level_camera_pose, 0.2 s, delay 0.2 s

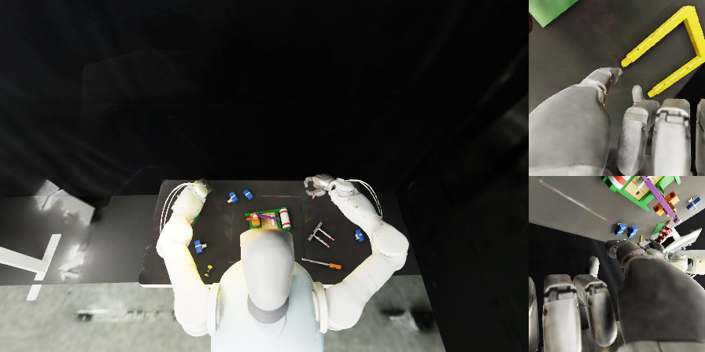R 234 1169 668, -53 85 5, 4 8 -100, 18, tips -35 -82 200, -31 -104 198, -18 -76 102, 2 -77 94, 20 -85 82. L -322 1322 710, -37 92 10, 29 2 96, 23, tips -45 84 194, -44 115 195, -20 77 100, 0 79 94, 18 86 83. Camera 1366, 1 84 54, 100 -1 0
R559792417447585505504508400018t500500500i500500500m500500500r500500500l500500500 L419830428463592510529502596023t500500500i500500500m500500500r500500500l500500500

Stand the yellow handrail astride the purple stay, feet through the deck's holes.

R559792417447585505503508400020t500499500i500501500 L415830427463592510526500597024
